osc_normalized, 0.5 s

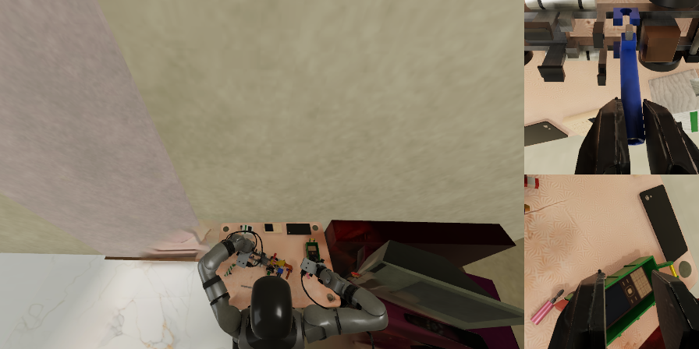R 264 -185 140, 64 32 -69, 76 -39 52, 28. L 322 90 114, 29 -12 -95, 39 92 0, 12. Camera -55 50 1145, 64 0 -77, 2 -100 2

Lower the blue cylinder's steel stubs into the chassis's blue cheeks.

[0.000, 0.000, 0.000, 0.000, 0.000, 0.000, 0.28, -0.001, 0.001, -0.023, -0.005, 0.014, 0.017, 1.00]
